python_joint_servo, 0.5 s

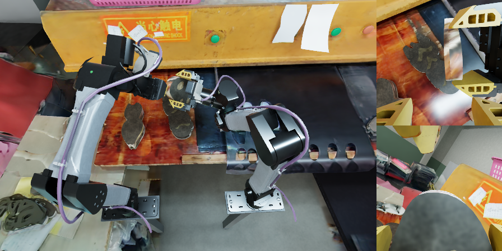R joints 21 97 43 68 -51 -23, 346 37 391, 30 94 15, 76 -33 56, 83. L joints -16 78 94 -67 13 9, 307 100 452, 53 -40 -75, -52 -85 8, 49. Camera -154 4 970, 51 -1 -86, -5 -100 -2
right.servo_j([0.363, 1.698, 0.752, 1.193, -0.892, -0.403])
right.gripper.move(0.083)
left.servo_j([-0.286, 1.357, 1.640, -1.165, 0.235, 0.149])
left.gripper.move(0.049)

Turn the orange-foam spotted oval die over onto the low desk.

right.servo_j([0.391, 1.727, 0.760, 1.238, -0.811, -0.440])
right.gripper.move(0.042)
left.servo_j([-0.295, 1.369, 1.640, -1.137, 0.262, 0.156])
left.gripper.move(0.048)
